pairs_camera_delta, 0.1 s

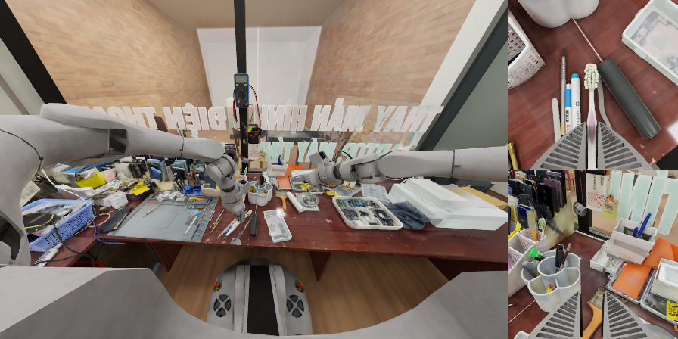R 210 47 739, -42 16 89, 86 -26 45, 25. L -68 249 702, 13 76 63, 78 31 -54, 11. Base. Camera 618, 0 -86 -50

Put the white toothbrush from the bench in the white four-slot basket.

R: position x=+0 y=+0 z=+0 grip=+1 | L: position x=-2 y=-2 z=-1 rotation rx=+0.3 ry=-0.2 rz=-0.1 grip=-5 | base forward=+0 left=+0 turn_left=+0.0
